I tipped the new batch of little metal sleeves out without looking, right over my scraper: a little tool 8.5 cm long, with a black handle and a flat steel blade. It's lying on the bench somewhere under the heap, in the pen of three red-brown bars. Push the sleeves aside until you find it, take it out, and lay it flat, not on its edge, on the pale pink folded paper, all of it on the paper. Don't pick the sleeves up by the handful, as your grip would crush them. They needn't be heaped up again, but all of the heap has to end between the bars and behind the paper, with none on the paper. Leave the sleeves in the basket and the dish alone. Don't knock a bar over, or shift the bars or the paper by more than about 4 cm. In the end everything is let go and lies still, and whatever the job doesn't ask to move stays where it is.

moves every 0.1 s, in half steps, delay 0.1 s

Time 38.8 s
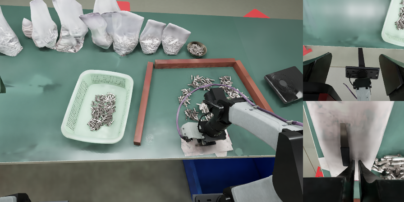C560 R574681317495600495479504598006 L407606315496589545600500508087

R508490529509502493500
R509492543511502493500
R506492557511504493500
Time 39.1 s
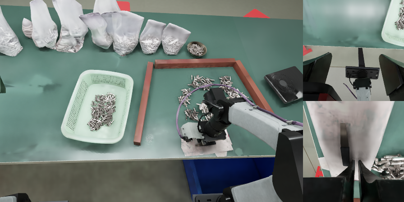C560 R574681317496600495479504598006 L407606315496589545600500508087

R505492569510502495500
R503494578514502495500
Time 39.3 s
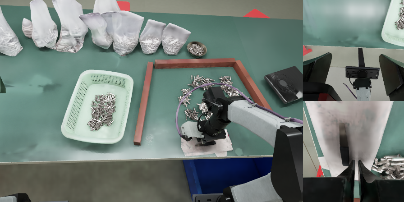C560 R574681317497600491481508598005 L407606315496589545600500508087

R500494588518500495500
R498494586522500497500
